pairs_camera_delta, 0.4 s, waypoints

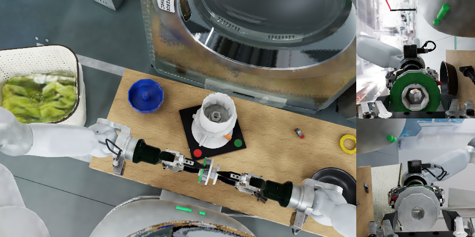R 113 155 980, -96 -26 9, 0 -32 -95, 63. L 65 140 988, 96 26 -9, 0 31 95, 70. Camera 1264, 0 -32 -95

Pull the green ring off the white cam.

R: position x=-1 y=+0 z=-1 grip=+33 | L: position x=+1 y=+1 z=-2 rotation rx=-0.7 ry=-0.4 rz=-0.2 grip=-8
